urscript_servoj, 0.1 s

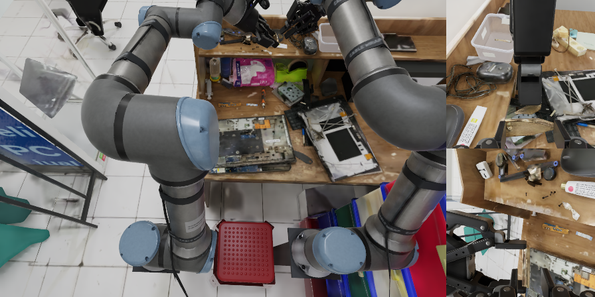R joints -84 -118 -61 -94 135 -5, 670 -151 364, -10 70 -71, 11 -70 -70, 27. L joints -94 -113 -79 -63 42 70, 663 -114 342, 12 -76 -64, -99 -15 0, 52. Camera -44 33 908, 44 2 -90, 3 -100 -1
servoj([-1.4742, -2.0518, -1.0716, -1.6431, 2.3488, -0.0790]) # right
rq_move(176) # right
servoj([-1.6471, -1.9661, -1.3875, -1.0932, 0.7267, 1.2148]) # left
rq_move(103) # left

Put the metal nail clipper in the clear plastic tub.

servoj([-1.4393, -2.0401, -1.1572, -1.5338, 2.3566, -0.0307]) # right
rq_move(255) # right
rq_move(221) # left
